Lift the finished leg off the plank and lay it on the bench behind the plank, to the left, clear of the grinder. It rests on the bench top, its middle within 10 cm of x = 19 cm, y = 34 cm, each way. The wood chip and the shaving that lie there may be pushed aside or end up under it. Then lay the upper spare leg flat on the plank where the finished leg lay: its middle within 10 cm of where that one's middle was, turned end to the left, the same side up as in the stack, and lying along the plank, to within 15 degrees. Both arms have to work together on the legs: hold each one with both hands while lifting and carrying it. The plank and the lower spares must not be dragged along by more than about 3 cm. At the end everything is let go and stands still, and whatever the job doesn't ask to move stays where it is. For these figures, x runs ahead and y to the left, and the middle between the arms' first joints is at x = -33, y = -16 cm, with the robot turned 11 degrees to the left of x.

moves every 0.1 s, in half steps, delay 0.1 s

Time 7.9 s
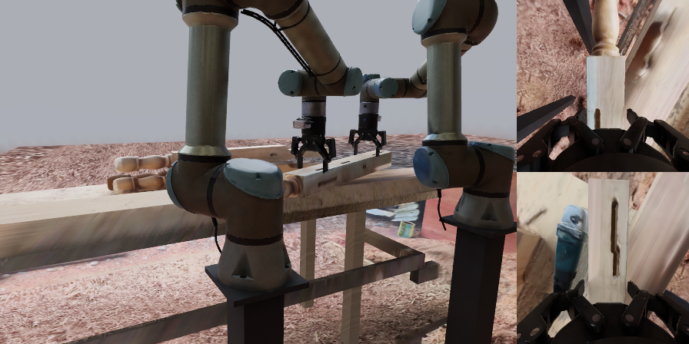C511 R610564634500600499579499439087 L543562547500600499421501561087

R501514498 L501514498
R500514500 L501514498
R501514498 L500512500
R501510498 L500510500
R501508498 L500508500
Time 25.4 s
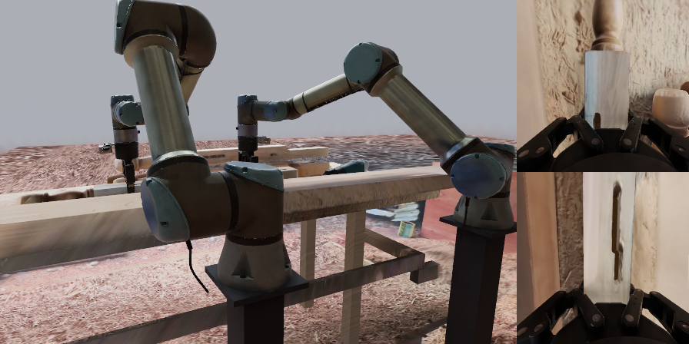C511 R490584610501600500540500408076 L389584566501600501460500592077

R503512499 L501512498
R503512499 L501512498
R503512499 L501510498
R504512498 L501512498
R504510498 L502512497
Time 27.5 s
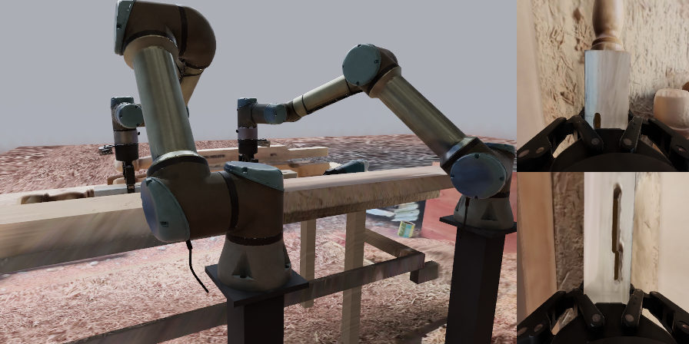C511 R490586610501600500540500408079 L389585566501600501460499592078

R500500500500500500507 L500500500500500500507
hold
hold
L502502497
R500488500 L502492497
R500476500 L502480497
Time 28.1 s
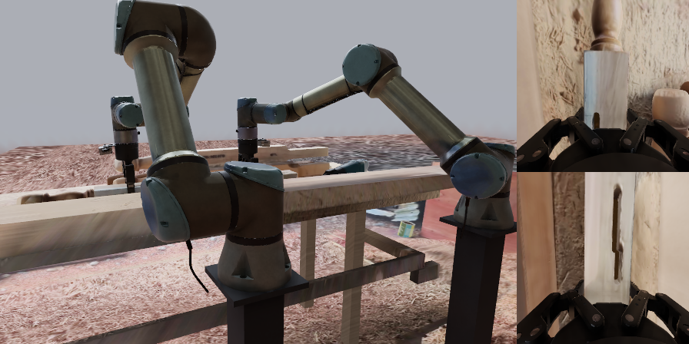C511 R490586610501600500540499408087 L389585567501600501460499592087

R500466500 L501472498
R500466500 L500470500
R500466500 L500472500
R500466500 L500470500
R500466500 L500470500
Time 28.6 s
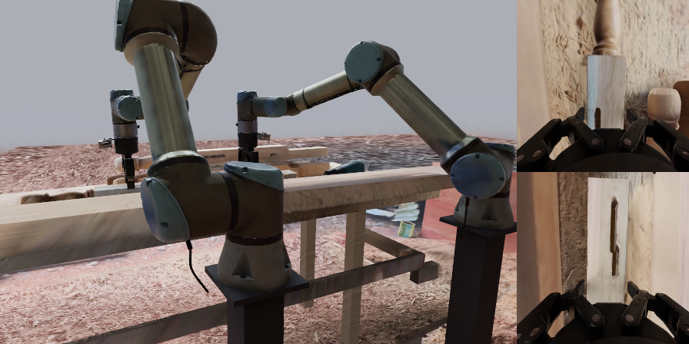C511 R490580610501600500540499408087 L389579566501600501460499592087

R500466500 L500470500
R499466502 L500472500
R499464502 L500472500
R500466500 L500470500
R500466500 L500470500
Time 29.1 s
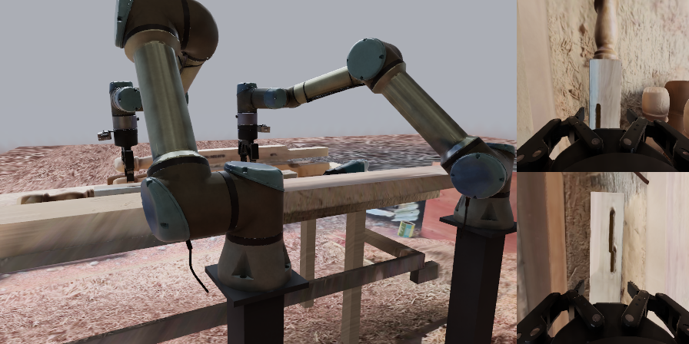C511 R490572610501600500540499408087 L389572567501600501460499592087

R500466500 L500470500
R500464500 L501472498
R500466500 L501470498
R500466500 L500472500
R500466500 L500470500
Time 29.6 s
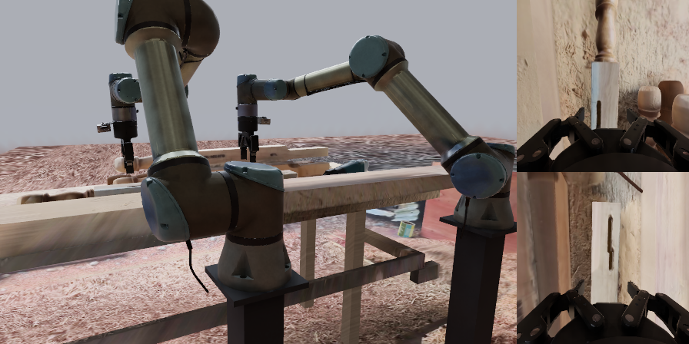C511 R490565610501600500540499408087 L389566566501600501460499592087

R500464500 L500472500
R500466500 L501470498
R500466500 L500472500
R500476500 L500480500
R499488502 L500490500
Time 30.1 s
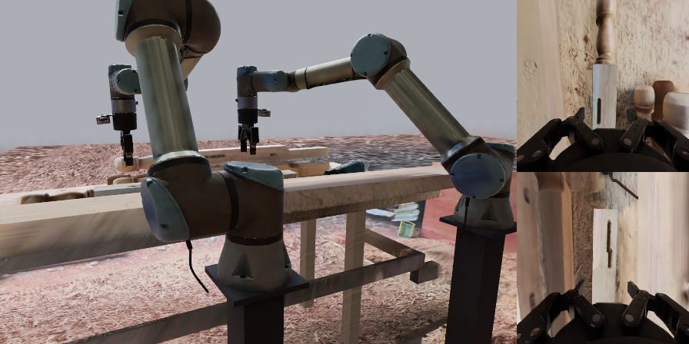C511 R490557610501600500540499408087 L389559567501600501460499592087

hold
hold
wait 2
R509498527
R532494600
R574488696501498503500
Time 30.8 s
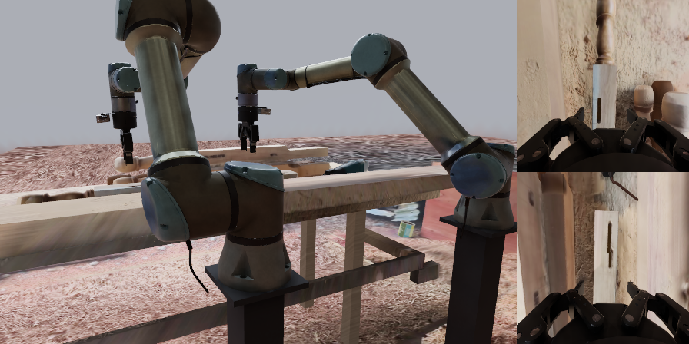C511 R491556613501600500540500409087 L389559566501600501460499592087

R623486776
R595490693
R622492702500498500500
R662490721502496501500
R646492694
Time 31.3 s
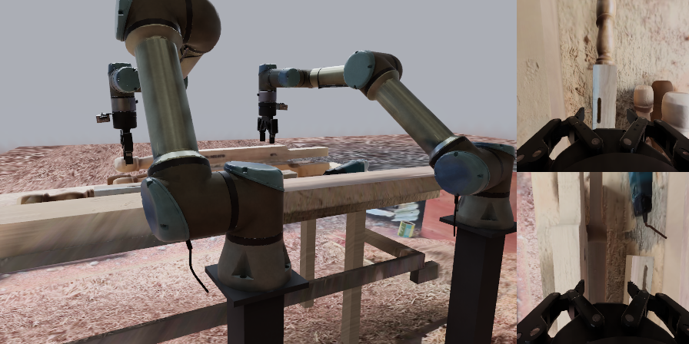C511 R514552661500600501542501409087 L389559566501600501460499592087

R643496657
R637496632500498500500
R642496635
R567502556
R515504514
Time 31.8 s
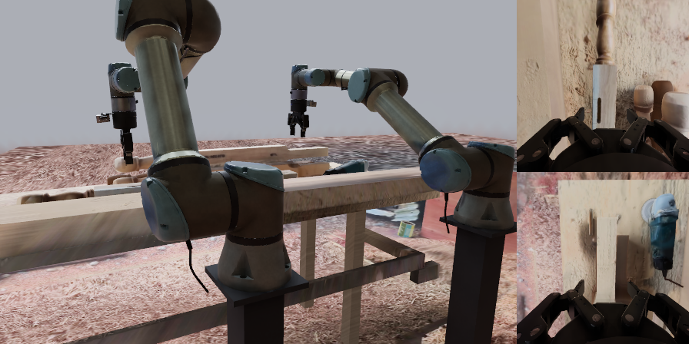C511 R546550696499600502544502410087 L389559566501600501460499592087

hold
hold
hold
hold
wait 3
L501498510
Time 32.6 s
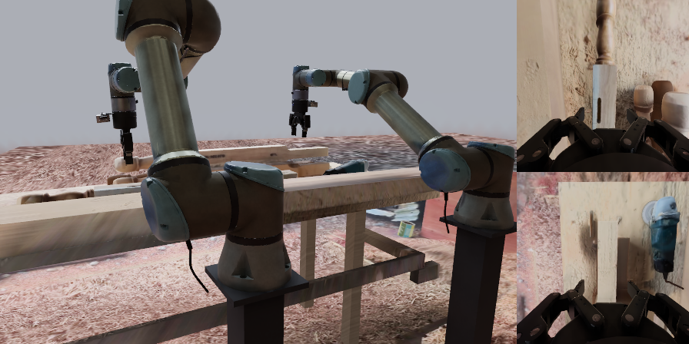C511 R547551697499600502544502410087 L389559566501600501460499592087

L505494534
L511490570503500499500
L522490605505498496500
L531486632508498495500
L544484650508498495500
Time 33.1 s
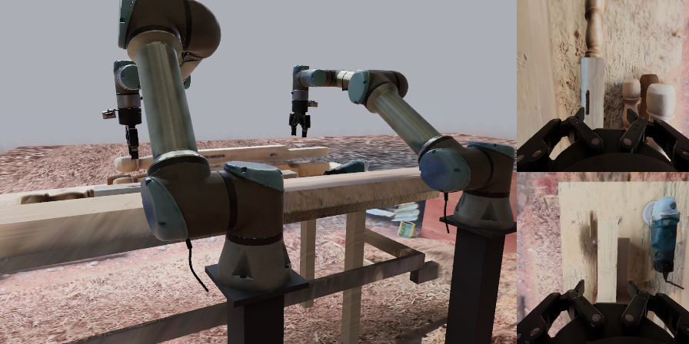C511 R547551697499600502544502410087 L391555580502600504459497591087

L555484659508498495500
L568488660506498494500
L576492655506498494500
L583494643506500494500
L586496626506498494500
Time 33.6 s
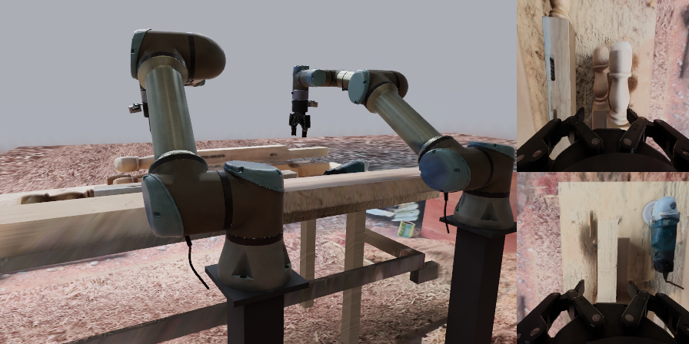C511 R547551697499600502544502410087 L405551616505599510458493590087

L585500607504498493500
L575504584504498493500
L558506562
L538508538
L518508516
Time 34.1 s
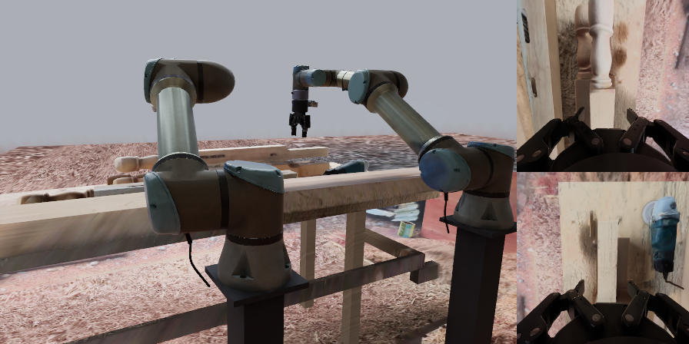C511 R547551697499600502544502410087 L421549637509599514456491590087

L505508503
L502508501
L502504501
L502508501
L503508499
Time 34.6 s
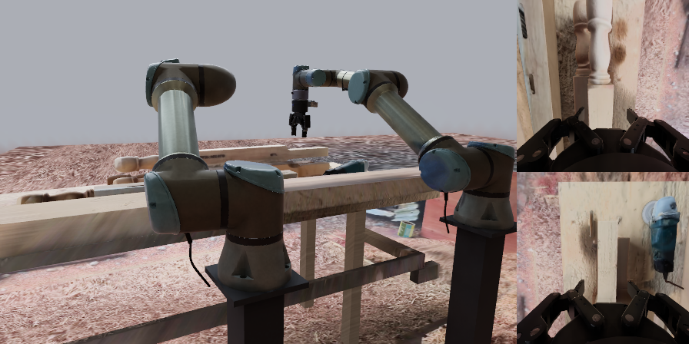C511 R547551697499600502544502410087 L422549638509599514456491590087

L502504501
L502506501
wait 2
L502504501
L502504501
L502504501
L500504500
hold
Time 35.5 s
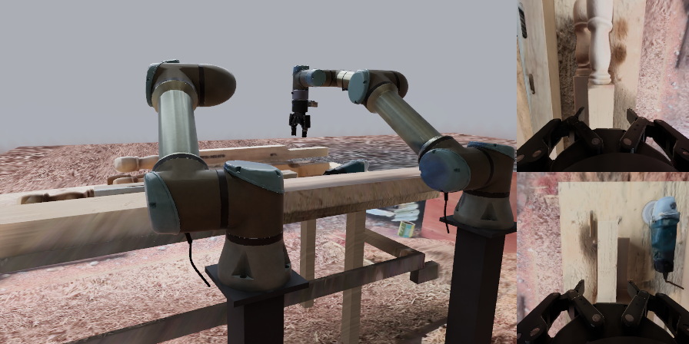C511 R547551697499600502544502410087 L422550638509599514456491590087

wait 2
R502512497 L502510497
R504522493 L503520495496500502500
R505528492 L504524490495500504500
R502522497 L503518495494500506500
R501526498 L503526495492500505500
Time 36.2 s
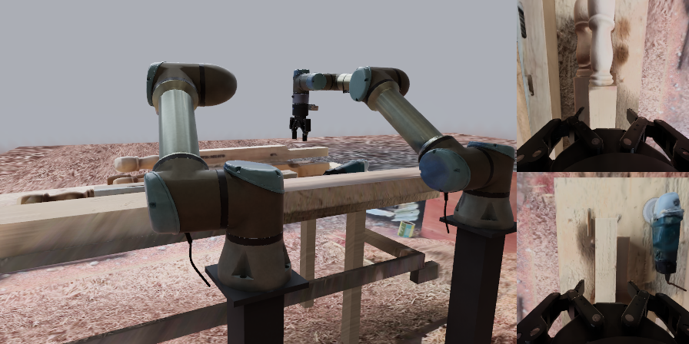C511 R548555696499600501543501410087 L423554637508599511457493590087

R500526500 L501520498494500506500
R501514498 L501518498
R500510500 L501516498496500502500
R500512500 L502512501496500502500
R499520502 L503520499495498504500
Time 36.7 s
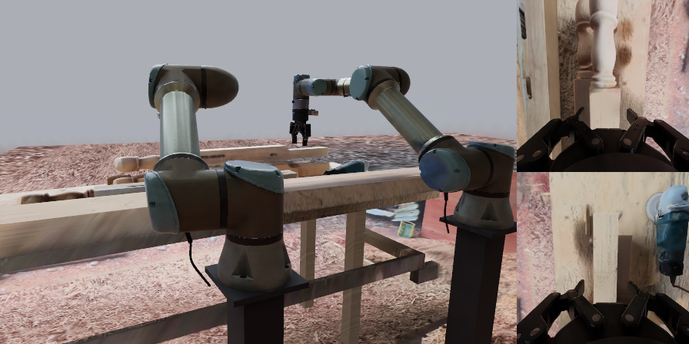C511 R548561696499600501543502410087 L423558636505600507457495590087

R500518500 L502518501
R500516500 L500516500496500502500
R500518500 L500514500496500502500
R499512502 L501516498
R499512502 L503512499496500502500
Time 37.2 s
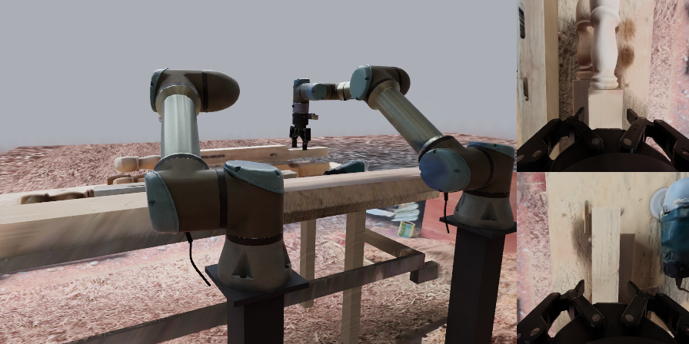C511 R548565696499600502543502410087 L423562636502600504456497590087

R500514500498500499500 L500510500
R500514500 L500510500496500502500
R500510500 L500510500
R500508500 L502508501
R500508500 L503506499
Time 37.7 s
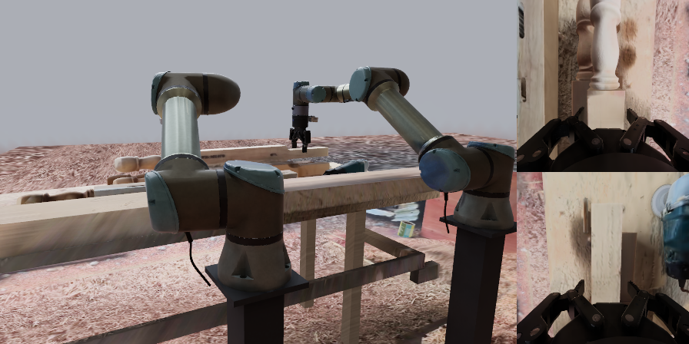C511 R548568696499600501543501410087 L423565636501600502456498590087

R500510500 L502506501
R500508500 L500504500
R500508500 L502500501499500502500
R500506500 L500504500
R500506500 L502502501
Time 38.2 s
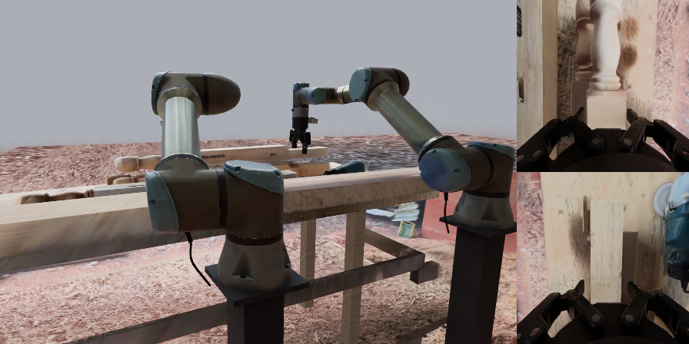C511 R548570696499600501543501410087 L423566636500600502456499590087

R500506500 L500504500
R500506500 L501504498
R500506500 L500504500
R500506500 L500502500
R500506500 L502498501
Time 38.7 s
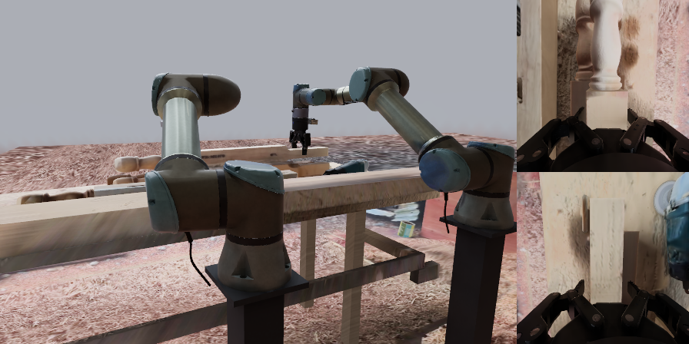C511 R548571696499600501543501410087 L423568636500600501456499590087

R500506500 L500502500
R500506500 L500502500
R500506500 L501498503501500503500
R500504500500500500460 L500498500499500502460
R500502500500500500460 L502496501499500502460
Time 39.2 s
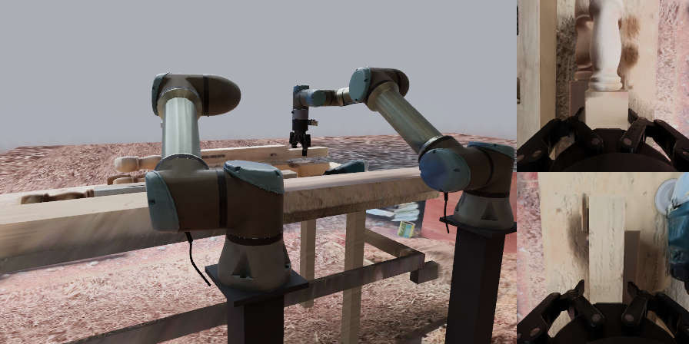C511 R548572696499600501543501410087 L423569636500600501456499590087

R500502500500500500460 L502496501500500500460
R499500502500500500460 L500500500500500500460
R500500500500500500460 L500500500500500500460
R500500500500500500460 L500500500500500500460
R500500500500500500460 L500500500500500500460
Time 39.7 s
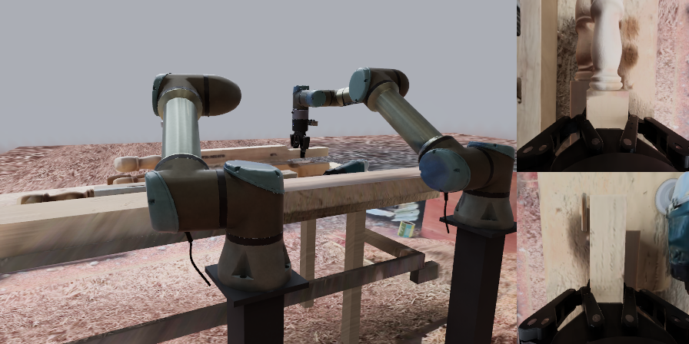C511 R548573696499600501543501410054 L423568636499600501456499590068

R501488498 L503488499
R504476498 L504476498
R504466498 L505466496
R507458497 L508460495
R509456494 L511456493
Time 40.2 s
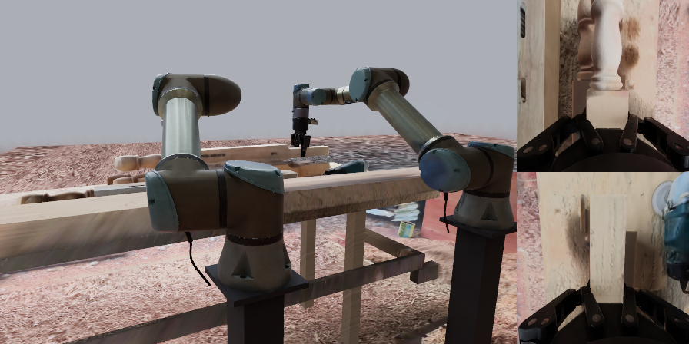C511 R549570695500600500543500410054 L423567635500600500456500590068

R512458491 L514456492
R510468495 L510464495
R508476495 L508472495
R503484499 L504480498
R502486501 L503484499
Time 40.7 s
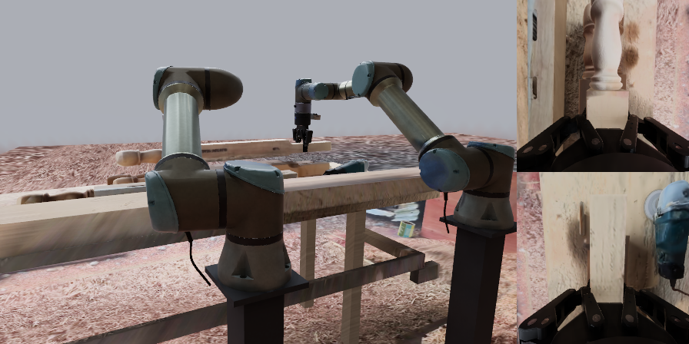C511 R551565693500600500543500410054 L425562634500600500456500590067

R500488504 L501486503
R499490502 L501486503
R499490502 L501484503
R499490502 L501486503
R499490502 L501486503
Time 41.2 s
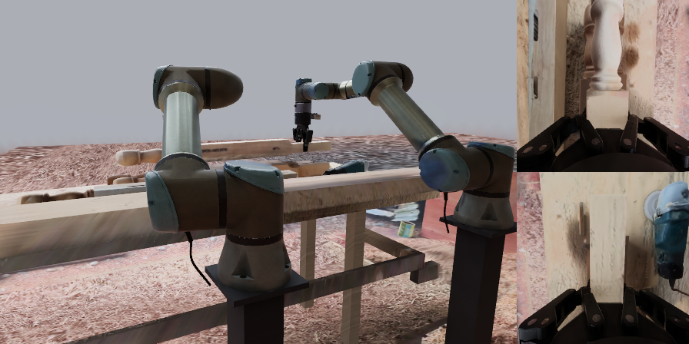C511 R551565693500600500543500410054 L425561633499600500456500590067

R499490502 L501488503
R499492502 L502488501
R499494502 L502490501
L502490501
L501492503
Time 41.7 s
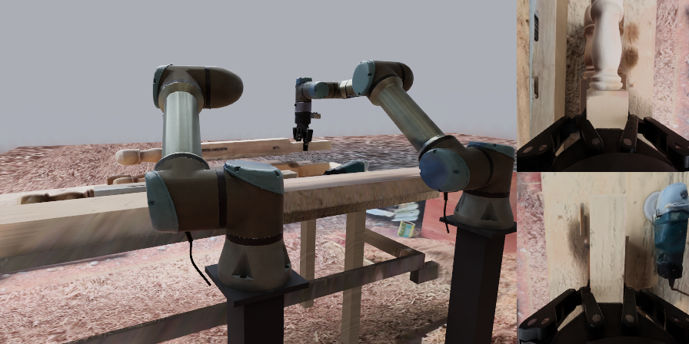C511 R551564693500600500543501410054 L425561634499600500456500590067

L502492501
L502492501
L500496500
L500494500
L502494501
